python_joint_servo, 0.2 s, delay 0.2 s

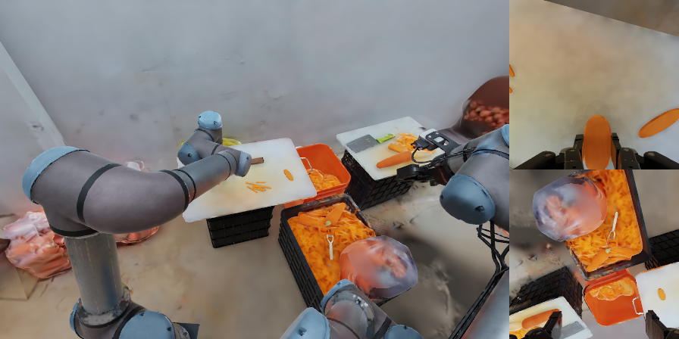R joints 44 -127 112 -94 -69 -40, 374 -362 786, 47 3 -88, 1 100 4, 88. L joints 70 -71 102 -123 -88 -51, 598 240 488, 6 3 -100, -52 85 -1, 32. Camera -112 73 1326, 67 1 -74, 5 -100 3
right.servo_j([0.775, -2.210, 1.947, -1.634, -1.211, -0.706])
right.gripper.move(0.088)
left.servo_j([1.225, -1.245, 1.784, -2.149, -1.530, -0.888])
left.gripper.move(0.032)

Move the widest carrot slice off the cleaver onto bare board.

left.servo_j([1.214, -1.230, 1.846, -2.228, -1.530, -0.829])
left.gripper.move(0.000)
